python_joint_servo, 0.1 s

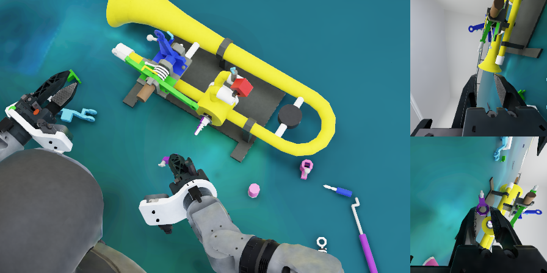R joints -61 -61 96 -39 -25 38 3, 248 -16 70, 54 63 -56, 33 45 83, 22. L joints 8 78 -27 -23 15 8 37, 290 198 139, 96 -28 0, -6 -20 -98, 29. Camera 6 -175 949, 33 14 -93, 40 -92 0
right.servo_j([-1.069, -1.057, 1.677, -0.672, -0.441, 0.662, 0.058])
right.gripper.move(0.022)
left.servo_j([0.132, 1.361, -0.475, -0.407, 0.258, 0.134, 0.643])
left.gripper.move(0.029)

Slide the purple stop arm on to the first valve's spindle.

right.servo_j([-0.943, -1.006, 1.690, -0.607, -0.678, 0.786, -0.039])
right.gripper.move(0.004)
